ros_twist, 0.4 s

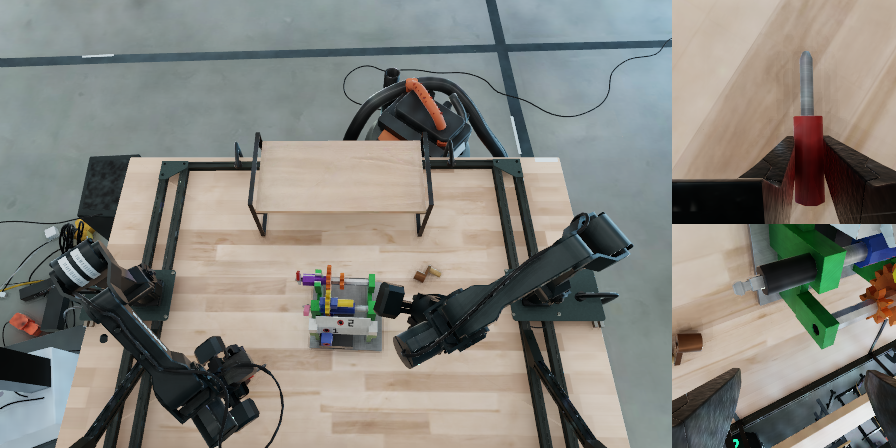R -42 -129 162, 53 37 -76, 6 88 47, 67. L -194 213 47, 21 -31 -93, -84 -54 -1, 15. Camera -295 -10 1042, 43 2 -90, 0 -100 -2

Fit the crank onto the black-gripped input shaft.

right_twist: {linear: {x: 0.028, y: -0.041, z: -0.012}, angular: {x: 0.32, y: 0.37, z: -0.47}}
right_gripper: {position: 0.068}
left_twist: {linear: {x: 0.000, y: 0.000, z: 0.000}, angular: {x: 0.00, y: 0.00, z: 0.00}}
left_gripper: {position: 0.002}
